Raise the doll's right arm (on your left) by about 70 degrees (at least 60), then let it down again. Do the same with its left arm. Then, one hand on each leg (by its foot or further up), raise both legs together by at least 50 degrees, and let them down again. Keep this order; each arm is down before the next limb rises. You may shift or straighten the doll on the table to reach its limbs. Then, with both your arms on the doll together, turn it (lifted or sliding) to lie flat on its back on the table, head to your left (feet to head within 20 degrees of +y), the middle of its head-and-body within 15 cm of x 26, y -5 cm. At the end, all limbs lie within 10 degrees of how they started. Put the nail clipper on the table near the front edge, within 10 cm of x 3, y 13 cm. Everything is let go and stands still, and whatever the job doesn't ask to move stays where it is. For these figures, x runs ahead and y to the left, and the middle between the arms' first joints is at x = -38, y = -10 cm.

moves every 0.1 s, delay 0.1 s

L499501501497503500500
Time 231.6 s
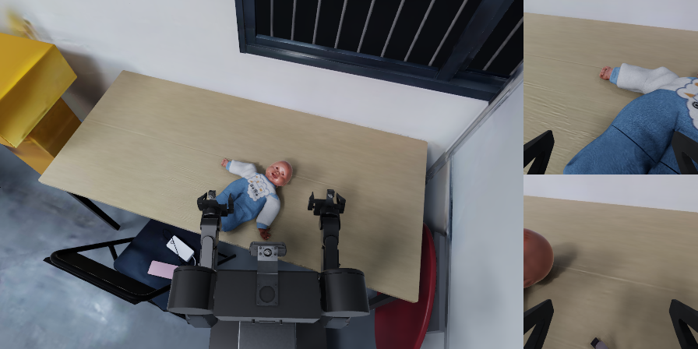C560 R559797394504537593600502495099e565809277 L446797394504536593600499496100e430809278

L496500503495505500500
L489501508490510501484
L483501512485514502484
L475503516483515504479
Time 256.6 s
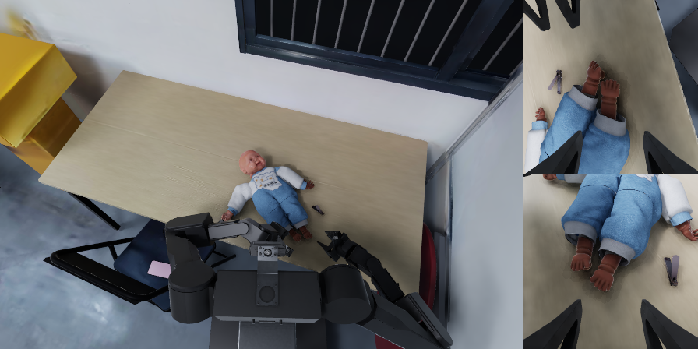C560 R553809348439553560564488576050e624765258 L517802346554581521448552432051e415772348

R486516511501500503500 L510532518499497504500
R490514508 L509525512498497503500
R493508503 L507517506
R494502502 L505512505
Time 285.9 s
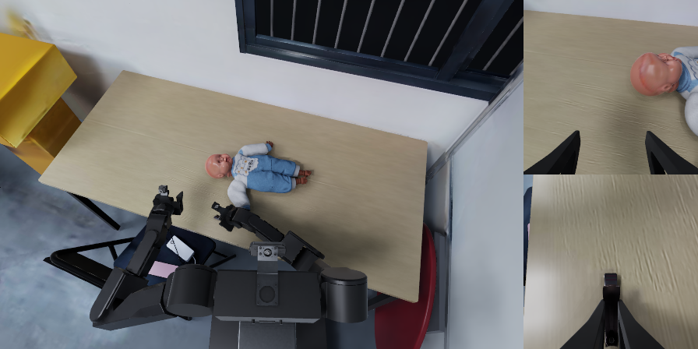C560 R444827379439574529543500590010e543796328 L404781389509543590599500490055e368763275

R504503502
R504503502
R504503502
R504503502
R504502502
R504502501
R503502501
R502502501
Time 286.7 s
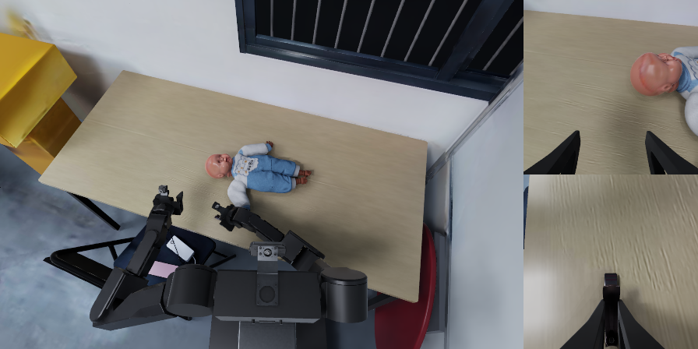C560 R445828379440574529543500590010e543796328 L404781389509543590599500490055e368763275

hold
hold
R501500500500500500527
R501501500500500500527
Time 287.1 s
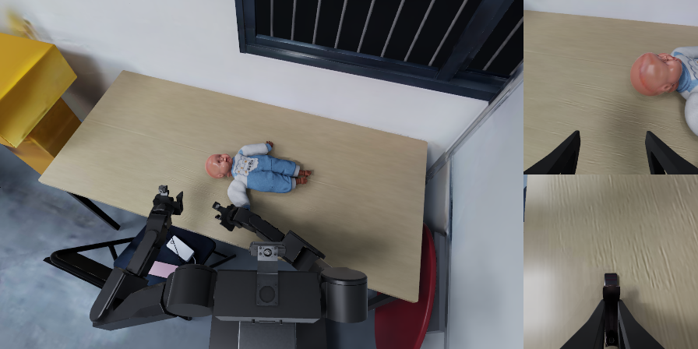C560 R445828379440574529543500590014e543796328 L404781389509543590599500490055e368763275

R501500500500500500519
hold
hold
hold
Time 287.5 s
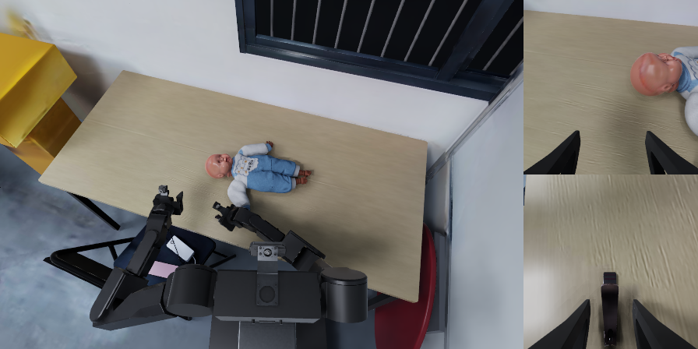C560 R445828379440574529543500590036e543796328 L404781389509543590599500490055e368763275

hold
R501493499
R503487498
R507472497
R508458496
R508451496502500503500e512496507
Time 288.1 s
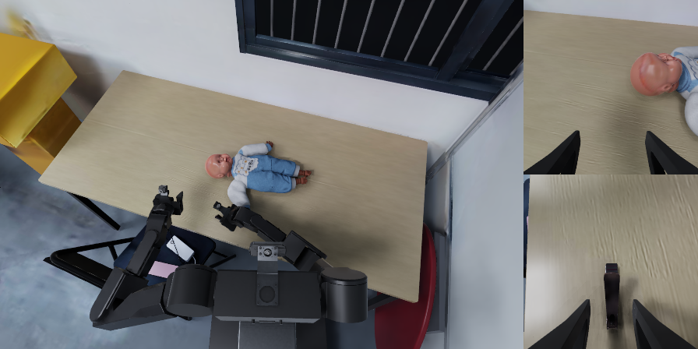C560 R448825378442577527543500590036e545796329 L404781389509543590599500490055e368763275

R508451497502501504500e511494509
R507462500504500502500
R502473496503499502500
R499485496
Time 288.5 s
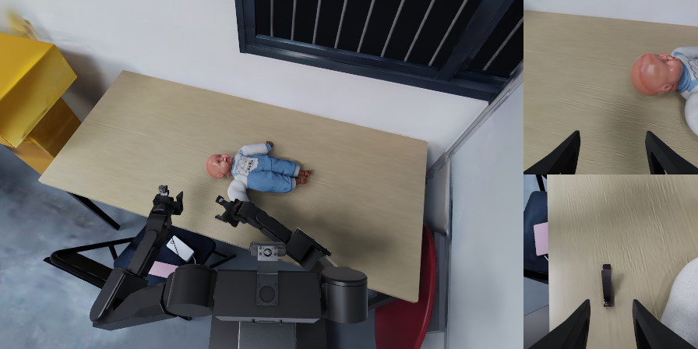C560 R452811377441575529545500590036e549795331 L404781389509543590599500490055e368763275

R499491498
R499495500
R499495500
R499495500
R499495500
R499496500
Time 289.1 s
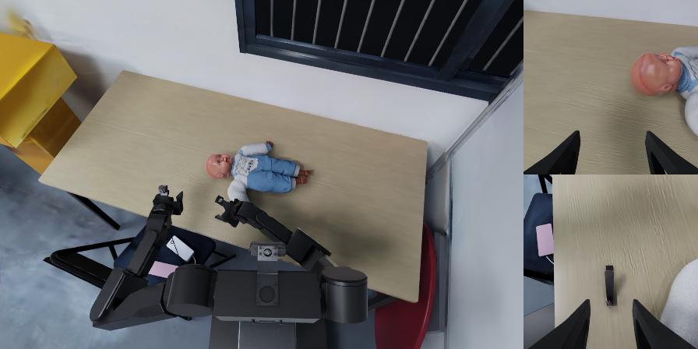C560 R451808376441575530544499590036e549795331 L404781389509543590599500490055e368763275

R499497500
hold
hold
hold
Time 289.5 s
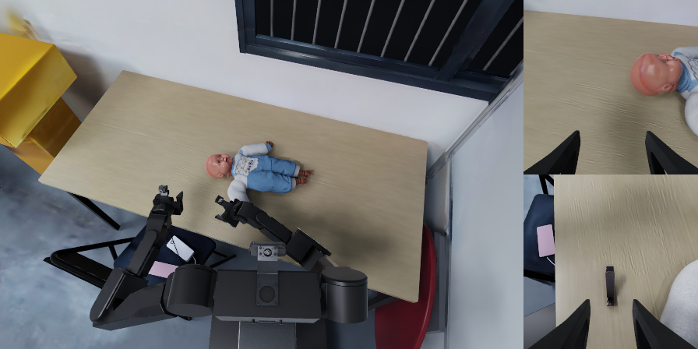C560 R451808376440575530544499590036e549795331 L404781389509543590599500490055e368763275

hold
hold
hold
hold
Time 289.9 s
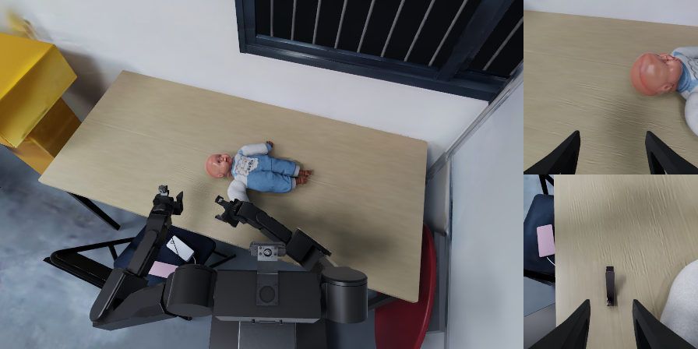C560 R451808376440575530544499590036e549795331 L404781389509543590599500490055e368763275

hold
hold
hold
hold
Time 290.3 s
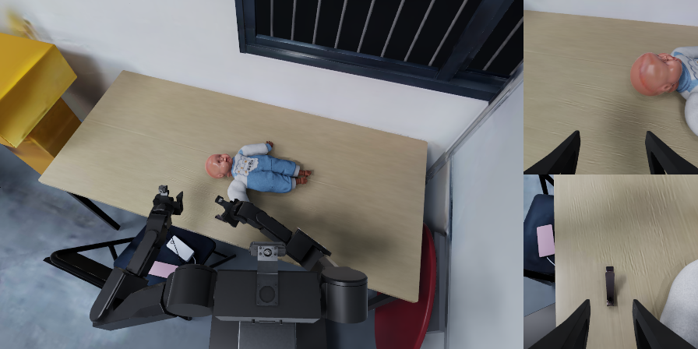C560 R451808376440575530544499590036e549795331 L404781389509543590599500490055e368763275

hold
hold
hold
hold
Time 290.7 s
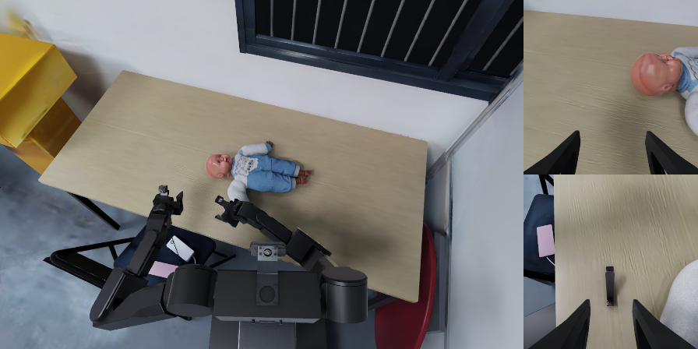C560 R451808376440575530544499590036e549795331 L404781389509543590599500490055e368763275

done
